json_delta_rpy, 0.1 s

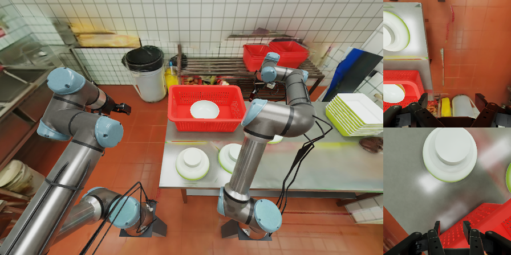R 745 -407 214, -1 8 -100, -81 59 5, 47. L 374 365 430, 47 1 -88, -1 100 1, 88. Camera -112 10 932, 63 2 -78, 2 -100 -1

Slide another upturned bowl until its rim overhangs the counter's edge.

{"right": {"position": {"x": -10.1, "y": -20.5, "z": -11.1}, "rotation": {"roll": -0.7, "pitch": 0.2, "yaw": -6.4}}}
